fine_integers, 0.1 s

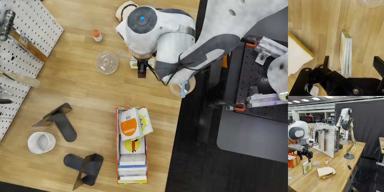R 514 51 116, -1 1 -100, -16 99 1, 88. Camera 455 297 1063, 3 -13 -99, -98 -21 0
51360,5145,11565,2435,-31209,-195,8766

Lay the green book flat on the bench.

51914,4849,11479,2614,-31280,-57,8767
